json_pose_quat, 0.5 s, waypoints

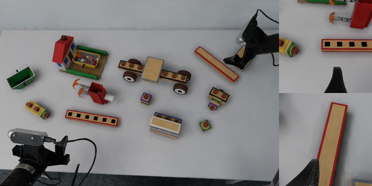R 516 -291 83, 37 54 -75, 84 -54 3, 99. L 171 274 172, 75 -11 -65, -17 -99 -2, 56. Camera 1 -6 849, 41 6 -91, 1 -100 -6
{"right": {"position": [0.516, -0.291, 0.083], "rotation": [0.155, -0.818, -0.457, -0.314], "gripper": 0.099}, "left": {"position": [0.171, 0.274, 0.172], "rotation": [0.025, 0.905, -0.083, 0.416], "gripper": 0.056}}

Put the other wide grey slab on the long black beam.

{"right": {"position": [0.507, -0.376, 0.050], "rotation": [0.152, -0.838, -0.392, -0.349], "gripper": 0.100}, "left": {"gripper": 0.057}}
